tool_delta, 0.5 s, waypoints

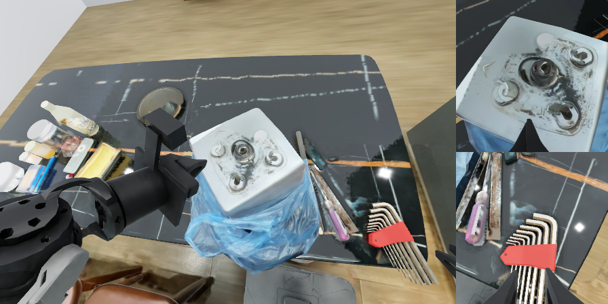R 316 420 -24, -23 73 65, 95 1 32, 22. L -97 280 115, 47 68 57, 76 1 -64, 0. Camera 556, -16 89 44, 98 18 0

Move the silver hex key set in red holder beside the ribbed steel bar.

R446491519494490510499 L500501500500500500500
